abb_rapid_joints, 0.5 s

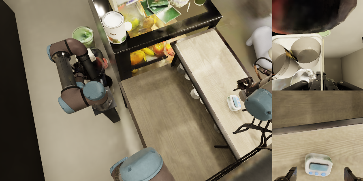R joints 98 -75 66 -85 -88 20, 591 -84 396, 8 3 -100, 21 98 5, 87. L joints 179 7 112 -285 -100 4, -81 812 -184, 19 95 -24, -98 20 1, 4. Camera 94 -59 1056, 14 30 -94, 91 -42 0
T_ROB_R: MoveAbsJ [97.6,-75.2,65.8,-84.8,-88.4,20.5], vmax, fine, tool0;
T_ROB_R: g_MoveTo 87.5;
T_ROB_L: MoveAbsJ [179.4,7.3,112.4,-285.2,-99.8,4.0], vmax, fine, tool0;
T_ROB_L: g_MoveTo 4.0;

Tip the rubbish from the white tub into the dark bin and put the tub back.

T_ROB_R: g_MoveTo 87.6;
T_ROB_L: MoveAbsJ [183.5,15.3,101.1,-294.5,-107.4,3.9], vmax, fine, tool0;
T_ROB_L: g_MoveTo 0.0;
